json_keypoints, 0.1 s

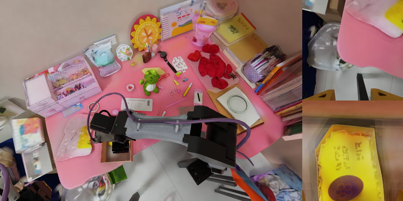R 280 63 39, 11 21 -97, 89 -46 0, 69. L 219 300 239, 41 8 -91, 17 -98 -1, 24. Camera 115 10 702, 34 -21 -92, -52 -85 0
{"right": {"points": [266.6, 38.5, 155.5, 240.3, 83.8, 38.8, 319.1, 43.0, 38.9]}, "left": {"points": [170.4, 291.0, 348.0, 222.9, 279.0, 238.6, 215.2, 321.9, 238.9]}}

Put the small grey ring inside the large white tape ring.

{"right": {"points": [266.3, 38.5, 177.3, 240.7, 83.5, 60.6, 318.4, 42.9, 60.7]}, "left": {"points": [170.4, 290.9, 347.9, 222.8, 278.9, 238.5, 215.2, 321.8, 238.8]}}
